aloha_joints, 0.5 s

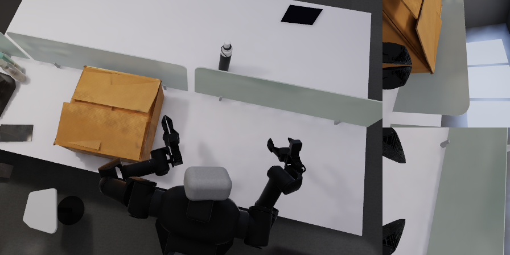R joints -3 -7 -18 -133 36 71 68, 477 -335 237, 77 23 -60, 26 -96 -3, 92. L joints -11 52 -55 -124 40 -4 90, 449 289 253, 86 50 -10, 49 -87 -8, 0. Camera 12 3 1624, 29 9 -95, 23 -97 -3
[-0.197, 0.913, -0.959, -2.159, 0.693, -0.076, 1.564, 0.00, -0.050, -0.120, -0.306, -2.329, 0.629, 1.248, 1.186, 1.00]

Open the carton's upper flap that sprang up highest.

[0.159, 0.738, -0.634, -2.272, 0.535, 0.038, 1.569, 0.00, -0.050, -0.120, -0.306, -2.329, 0.629, 1.248, 1.186, 1.00]
